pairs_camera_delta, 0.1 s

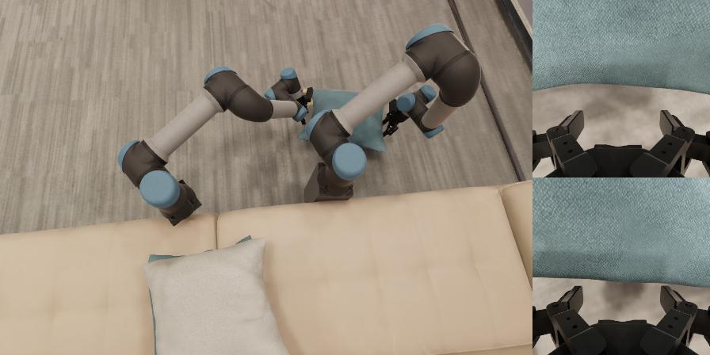R 622 -258 1494, -38 44 81, 25 -80 55, 85. L 219 -334 1563, 39 60 69, -24 80 -55, 85. Camera 1534, 0 -30 -95

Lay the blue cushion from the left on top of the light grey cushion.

R: position x=-23 y=-3 z=-17 rotation rx=-1.0 ry=+1.0 rz=+1.3 grip=+1 | L: position x=-13 y=-13 z=-13 rotation rx=-0.6 ry=+1.9 rz=+1.0 grip=+1
